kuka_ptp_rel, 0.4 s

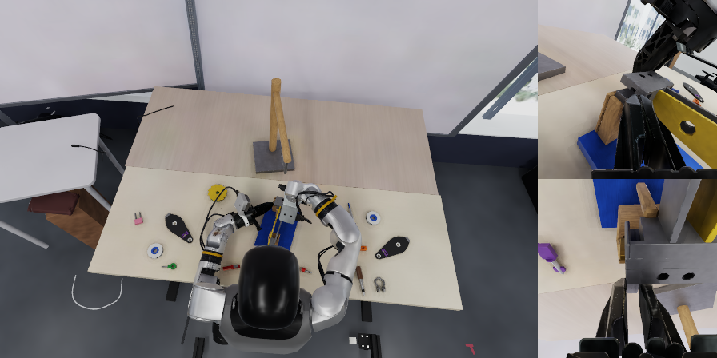R joints -87 -35 70 30 -28 -33 76, 374 -69 94, 35 -7 -93, 25 97 2, 10. L joints -21 13 -3 6 -27 22 -48, 340 11 92, 53 -85 0, -80 -49 34, 0. Camera -91 8 1041, 49 1 -87, 7 -100 2

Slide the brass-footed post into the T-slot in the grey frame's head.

R: PTP_REL {A1 -2.89, A2 1.39, A3 4.88, A4 1.43, A5 2.80, A6 1.70, A7 -2.06}
R: GRIP(0.0)
